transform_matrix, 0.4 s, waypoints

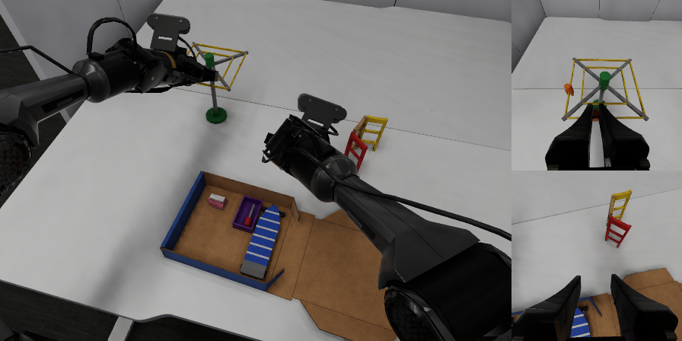R 441 -63 150, 57 -14 -81, -25 -97 -1, 42. L 570 229 199, 77 0 -63, 0 -100 0, 9. Camera 5 -61 689, 57 15 -81, 25 -97 0
right matrix: 0.779 -0.255 0.573 0.441 -0.214 -0.967 -0.139 -0.063 0.590 -0.014 -0.807 0.150; gripper: 0.042
left matrix: 0.633 -0.004 0.774 0.570 -0.004 -1.000 -0.001 0.229 0.774 -0.003 -0.633 0.199; gripper: 0.009

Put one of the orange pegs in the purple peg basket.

right matrix: 0.729 -0.311 0.610 0.491 -0.237 -0.951 -0.201 -0.090 0.642 0.001 -0.767 0.152; gripper: 0.041
left matrix: 0.640 0.000 0.768 0.567 -0.004 -1.000 0.004 0.229 0.768 -0.006 -0.640 0.233; gripper: 0.000
